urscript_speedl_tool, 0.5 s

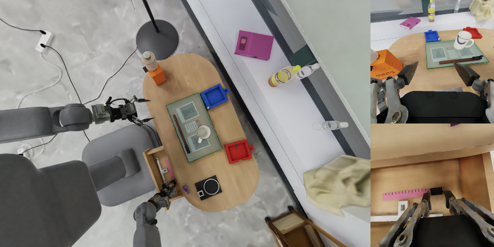R -76 928 -350, 39 90 16, 39 -1 -92, 30. L -169 648 113, 78 58 21, 25 2 -97, 88. Camera 841, 0 100 6, 100 0 0

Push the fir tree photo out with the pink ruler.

speedl(in_tool([0.067, 0.000, -0.146, 0.00, 0.00, 0.00]), a=5) # right
rq_move(255) # right
speedl(in_tool([0.000, 0.000, 0.000, 0.00, 0.00, 0.00]), a=5) # left
rq_move(0) # left
